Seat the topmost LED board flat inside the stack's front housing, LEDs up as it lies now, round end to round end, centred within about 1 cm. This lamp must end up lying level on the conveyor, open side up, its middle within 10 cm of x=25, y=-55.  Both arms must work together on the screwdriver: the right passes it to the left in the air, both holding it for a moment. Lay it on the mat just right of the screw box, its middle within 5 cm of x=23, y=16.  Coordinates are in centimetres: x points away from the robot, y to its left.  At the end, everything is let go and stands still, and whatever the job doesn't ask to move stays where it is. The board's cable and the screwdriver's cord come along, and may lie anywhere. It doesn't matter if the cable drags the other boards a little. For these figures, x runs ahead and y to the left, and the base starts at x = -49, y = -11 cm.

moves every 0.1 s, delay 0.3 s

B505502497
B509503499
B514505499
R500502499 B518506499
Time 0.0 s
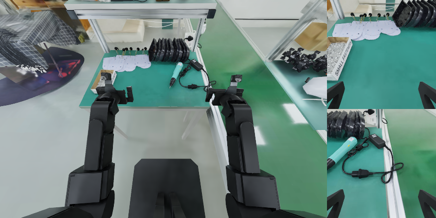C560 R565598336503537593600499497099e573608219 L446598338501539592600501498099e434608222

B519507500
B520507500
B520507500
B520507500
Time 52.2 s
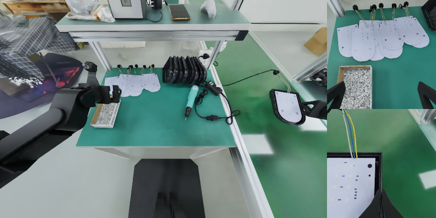C560 R663603315522560577597497475002e633562203 L439588323506567574600500492097e380563241

R496519510503500501498
R496521510503501502498
R494522507502501503498
R493517507502501502498
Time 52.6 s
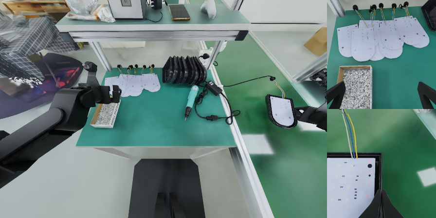C560 R666613314524561575596497472002e631565206 L439588323506567574600500492097e380563241

R492509509503500501498
R490506511503499502498
R490507511503499502498
R489507511503499501498
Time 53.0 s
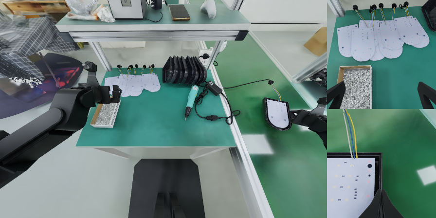C560 R668621313525562574595498470002e630567208 L439588323506567574600500492097e380563241

R488508510503499502498
R488508510503499502498
R489507510503499502498
R488503511503499501498
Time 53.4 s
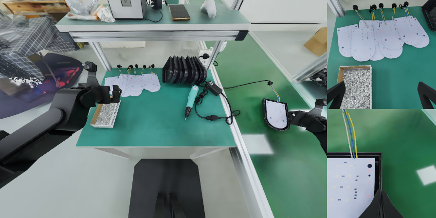C560 R668623313525562574595498469002e630568209 L439588323506567574600500492097e380563241

R488500511503499501498
R487500511503498502498
R487499511503498502498
R488499511503499502498
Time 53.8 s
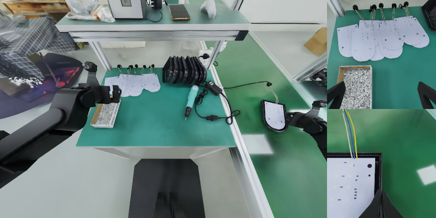C560 R668625313526562574595498469002e629569210 L439588323506567574600500492097e380563241

R488499511503499501498
R489500509
R493499505
R494499504
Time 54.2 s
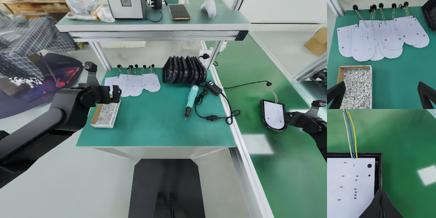C560 R667626314525561575595499469002e629570210 L439588323506567574600500492097e380563241

R496499503
R497499502
hold
hold
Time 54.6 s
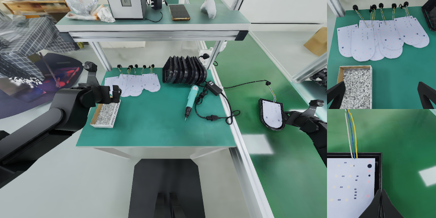C560 R666626315524561576595500470002e628570211 L439588323506567574600500492097e380563241

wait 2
R502499500500500500514
R503499500500500500510
R504497499500500500507
R505496498
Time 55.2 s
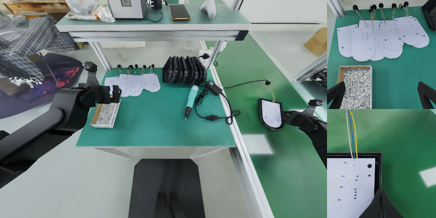C560 R665625316524560576595500470004e628571211 L439588323506567574600500492097e380563241

R505493497
R505489496
R504480498
R504477496
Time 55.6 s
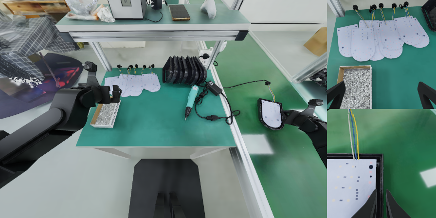C560 R665625316523560576596500471012e628570210 L439588323506567574600500492097e380563241

R492476498499500499500
R479478500498500499500
R472482501
R467487501499499500500
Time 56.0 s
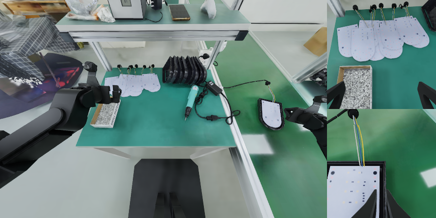C560 R664618317525561576595500469012e628570209 L439588323506567574600500492097e380563241

R464495498497500501500
R460497499498499502500
R459499500498498502540
R458501500497498501540
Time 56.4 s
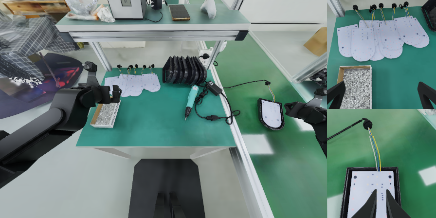C560 R653610318526562574595499468012e627571207 L439588323506567574600500492097e380563241

R459502500497499501534
R458502502499499502514
R458501505499499502505
R458501506
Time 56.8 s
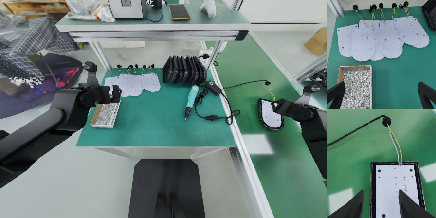C560 R638609318525565572595499468054e623576207 L439588323506567574600500492097e380563241

R458502506
R459503504499499502500
R459504503498499502500
R459502505
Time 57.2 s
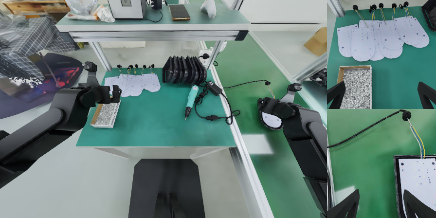C560 R624608320526565571595499467058e619581210 L439588323506567574600500492097e380563241

R459503505499499502500
R459505504498499502500
R459504504
R459503504498499502500
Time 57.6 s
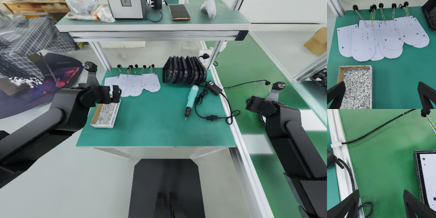C560 R609609321526567570594499467058e613587214 L439588323506567574600500492097e380563241

R459504504498500503500
R459503506
R459504504498499502500e481512517
R459505503497499502500e482510518
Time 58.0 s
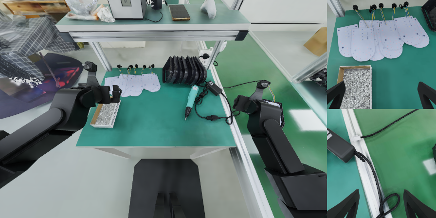C560 R595609323526569568594499466058e606593220 L439588323506567574600500492097e380563241

R460503505
R459504504
R459507503497499502500
R460508503496500502500
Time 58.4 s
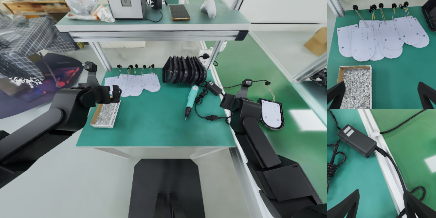C560 R580609325526570567594499466058e597597227 L439588323506567574600500492097e380563241

R461507505497500501500
R462511504496500501500
R462514502495500501500
R462515502495499501500
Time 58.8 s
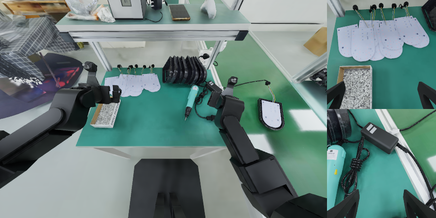C560 R565608326525570567594500465059e587601233 L439588323506567574600500492097e380563241

R464516502495499501500
R477514500495500501500
R482515500495500501500
R486515500495500500500
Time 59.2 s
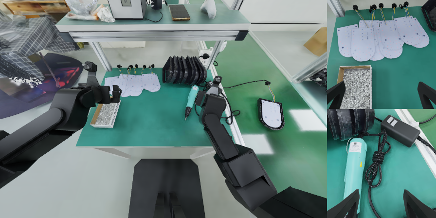C560 R551610327524572565594501465059e576604238 L439588323506567574600500492097e380563241

R483516499495499500500e480504499
R485514499496499500500e481504498
R489515497495501501500
R496515497495501500500
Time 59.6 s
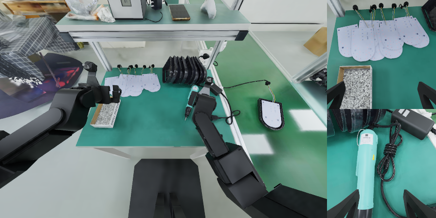C560 R544612328523575562594500466059e570605239 L439588323506567574600500492097e380563241

R496514497495501500500
R494513497496501500500
R493512498497500500500
R493511498496500500500
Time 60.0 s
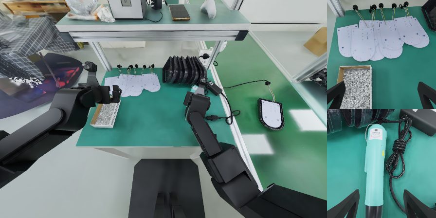C560 R541614328521577560594501466059e565606239 L439588323506567574600500492097e380563241

R496510498496500500500
R497508499
R499508499
R499508499
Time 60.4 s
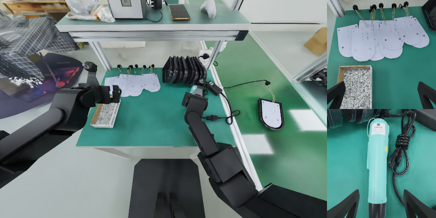C560 R539616328521578559594501465059e564606239 L439588323506567574600500492097e380563241

R499508499
R499505499
R499503499
R499502500
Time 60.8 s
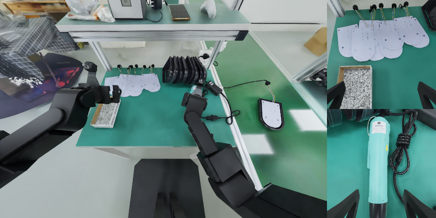C560 R539617327522578558594500465059e563606239 L439588323506567574600500492097e380563241

hold
hold
hold
hold
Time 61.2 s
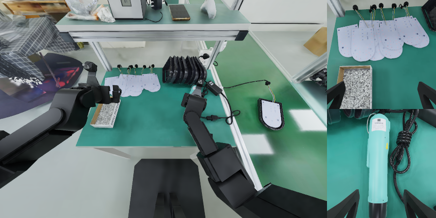C560 R539617327522579557594499465059e563606240 L439588323506567574600500492097e380563241

R499505504501501500500
R498510509
R499517511499501500500
R503517511
R506516509
R506511505
